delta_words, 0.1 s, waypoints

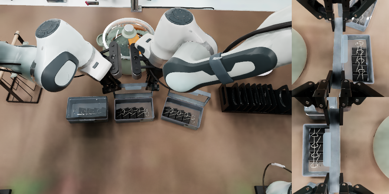R 39 730 421, -17 98 1, -10 -2 99, 19. L -79 721 413, 42 91 6, 9 3 -100, 19. Camera 863, 4 89 45, 100 -4 0

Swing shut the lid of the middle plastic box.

R up 1 tipaway 0 close 19 L right 1 tipaway 0 close 19
